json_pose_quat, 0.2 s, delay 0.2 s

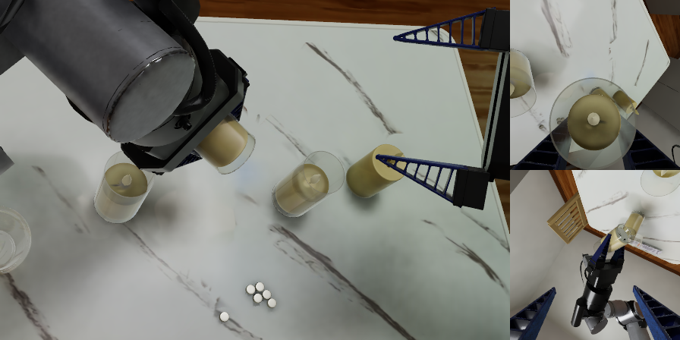R 370 -112 275, 33 81 -48, -87 6 -50, 103. L 388 17 145, 17 -51 -84, 58 -64 50, 51. Camera 151 199 716, 31 -34 -89, -11 -94 32
{"right": {"position": [0.370, -0.112, 0.275], "rotation": [0.489, -0.671, 0.538, 0.147], "gripper": 0.103}, "left": {"position": [0.388, 0.017, 0.145], "rotation": [0.278, 0.906, 0.319, -0.005], "gripper": 0.051}}

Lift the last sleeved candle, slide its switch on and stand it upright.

{"right": {"position": [0.370, -0.113, 0.275]}, "left": {"position": [0.378, 0.010, 0.119], "rotation": [0.211, 0.942, 0.240, 0.103], "gripper": 0.009}}
